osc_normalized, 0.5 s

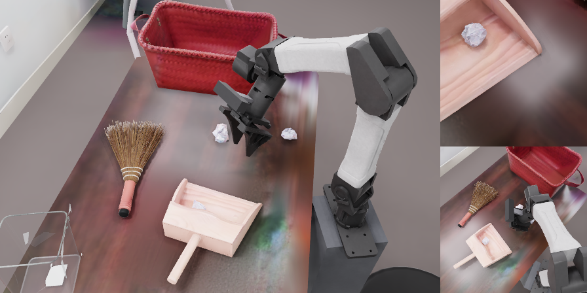R 222 -179 80, 53 32 -79, 44 -89 -6, 50. Camera 358 516 837, -8 -68 -73, -99 11 0

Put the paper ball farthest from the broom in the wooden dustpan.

[-0.262, -0.238, -0.027, -0.034, 0.102, -0.336, -0.35]
